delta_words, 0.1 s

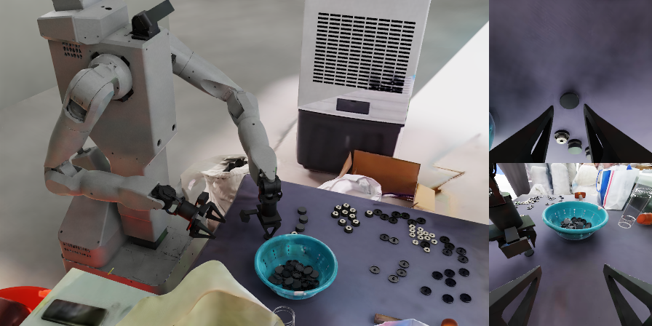R -92 1173 1318, 87 37 -32, -35 -1 -94, 89. L 86 1275 1415, -1 100 -1, -24 1 97, 45. Camera 1304, 0 56 83, 100 0 0

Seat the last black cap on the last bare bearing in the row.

L down 5 tipaway 0 open 1
